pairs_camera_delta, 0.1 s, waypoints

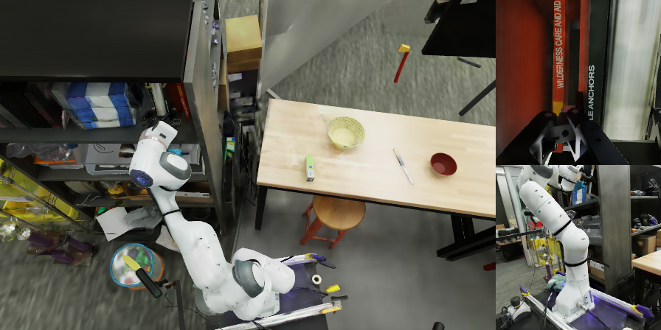R -296 -211 1143, 4 -74 67, -100 -3 2, 50. Camera 1564, 1 -45 -89

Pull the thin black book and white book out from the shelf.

position x=+2 y=+32 z=+21 rotation rx=+0.4 ry=-1.0 rz=+0.0 grip=-40
